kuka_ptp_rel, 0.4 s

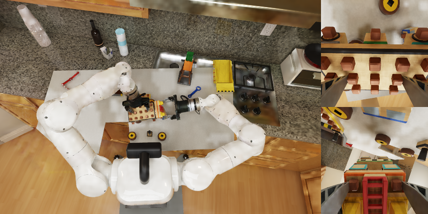R joints 16 -24 -39 -92 -108 39 -60, 382 -83 148, -3 97 -23, -93 -12 -35, 77. L joints -55 -68 50 -94 139 48 60, 364 41 158, -12 -23 -97, 4 -97 22, 77. Camera -117 -39 1085, 48 -3 -88, -3 -100 2

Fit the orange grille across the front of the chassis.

R: PTP_REL {A1 -0.15, A2 -0.20, A3 -0.01, A4 -0.72, A5 -0.56, A6 -0.11, A7 1.13}
R: GRIP(36.0)
L: PTP_REL {A1 0.14, A2 -0.30, A3 -0.22, A4 0.30, A5 -0.38, A6 -0.07, A7 0.12}
L: GRIP(36.3)
